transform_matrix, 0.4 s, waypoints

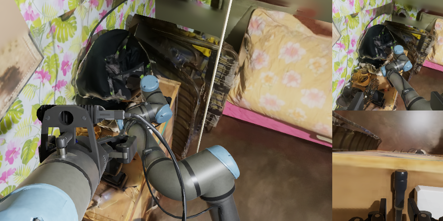R 707 108 38, 5 -1 -100, -100 6 -5, 32. L 217 79 815, 70 13 -70, 18 -98 0, 87. Camera -9 -90 1313, 51 9 -85, 18 -98 0
right matrix: -0.056 -0.997 0.045 0.707 -0.998 0.056 -0.007 0.108 0.005 -0.046 -0.999 0.038; gripper: 0.032
left matrix: 0.694 0.176 0.698 0.217 0.121 -0.984 0.128 0.079 0.710 -0.004 -0.704 0.815; gripper: 0.087

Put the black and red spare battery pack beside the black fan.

right matrix: -0.056 -0.997 0.053 0.695 -0.998 0.056 -0.004 0.085 0.001 -0.054 -0.999 0.091; gripper: 0.088
left matrix: 0.693 0.176 0.699 0.217 0.121 -0.984 0.128 0.079 0.711 -0.004 -0.704 0.814
